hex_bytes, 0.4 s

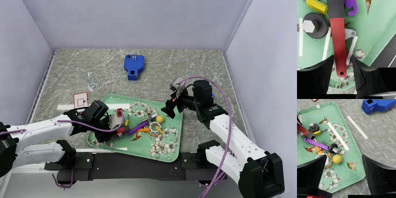R 99 721 430, -77 41 49, 54 1 84, 86. L -181 849 319, 49 86 13, 31 -3 -95, 42. Camera 878, 1 85 53, 100 -1 0

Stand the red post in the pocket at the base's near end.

8008008008008008000007FC8047FF7F17FF803829
